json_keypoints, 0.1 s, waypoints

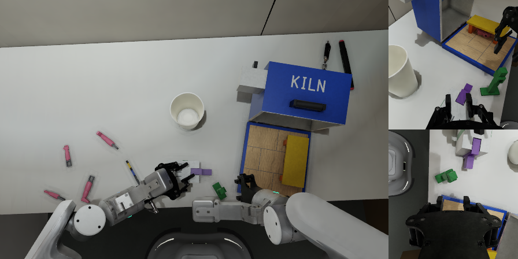R 445 -94 115, 19 21 -96, 97 12 21, 33. L 486 41 100, 44 -74 -51, -86 -51 1, 24. Camera 444 10 866, 19 1 -98, 1 -100 -1
{"right": {"points": [422.6, -119.5, 230.2, 419.1, -97.4, 109.3, 470.8, -91.1, 120.7]}, "left": {"points": [433.7, 130.4, 160.3, 467.3, 29.8, 99.9, 505.3, 52.6, 99.3]}}

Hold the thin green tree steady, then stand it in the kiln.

{"right": {"points": [438.9, -59.4, 247.2, 421.8, -67.1, 126.6, 460.2, -46.1, 127.8]}, "left": {"points": [433.2, 130.5, 159.7, 466.6, 29.7, 99.3, 505.1, 52.8, 98.9]}}
